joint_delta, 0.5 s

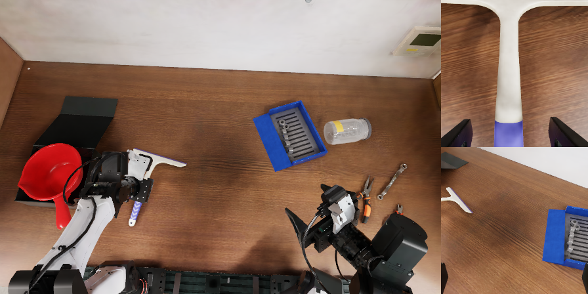R joints -21 34 53 -61 -48 -34, 190 -187 299, 74 50 -45, 57 -82 1, 95. L joints 3 76 37 -30 6 15, 270 247 61, 36 -9 -93, -23 -97 1, 54. Camera 59 0 901, 38 1 -92, 5 -100 1

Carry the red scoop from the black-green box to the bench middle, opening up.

L665398575352554564501
